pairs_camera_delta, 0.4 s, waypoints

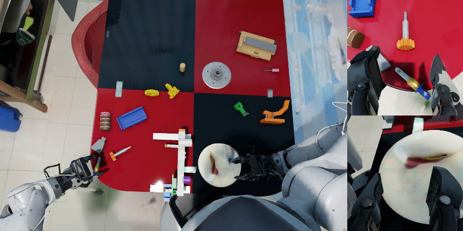R 245 219 891, -92 23 31, -8 -90 42, 57. L -298 194 854, 62 -30 72, 47 88 -3, 59. Camera 994, 0 -22 -97

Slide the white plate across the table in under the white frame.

R: position x=+34 y=-2 z=+22 rotation rx=+14.0 ry=+2.3 rz=-5.6 grip=+1 | L: position x=+0 y=+0 z=+0 rotation rx=+0.0 ry=+0.0 rz=+0.0 grip=+1
